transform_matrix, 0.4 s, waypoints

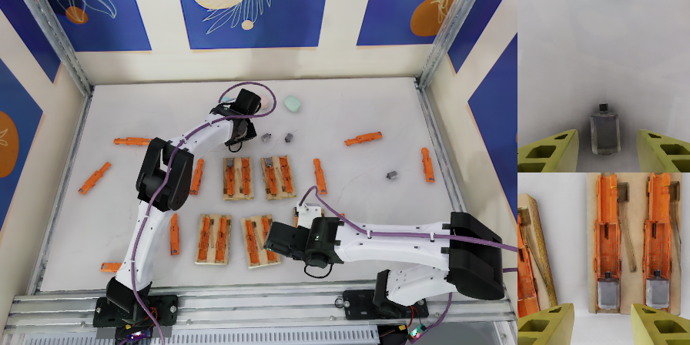R 140 -108 72, 43 2 -90, -6 -100 -5, 36. L 520 57 24, 51 3 -86, 27 -95 13, 35. Camera -178 -4 954, 51 0 -86, -3 -100 -2
right matrix: 0.899 -0.061 0.433 0.140 -0.076 -0.997 0.018 -0.108 0.430 -0.049 -0.901 0.072; gripper: 0.036
left matrix: 0.815 0.272 0.512 0.520 0.300 -0.953 0.028 0.057 0.496 0.131 -0.859 0.024; gripper: 0.035

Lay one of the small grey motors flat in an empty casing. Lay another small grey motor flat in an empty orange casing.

right matrix: 0.899 -0.055 0.435 0.140 -0.071 -0.997 0.020 -0.107 0.432 -0.049 -0.900 0.073
left matrix: 0.817 0.267 0.511 0.520 0.296 -0.955 0.025 0.057 0.495 0.131 -0.859 0.014; gripper: 0.036
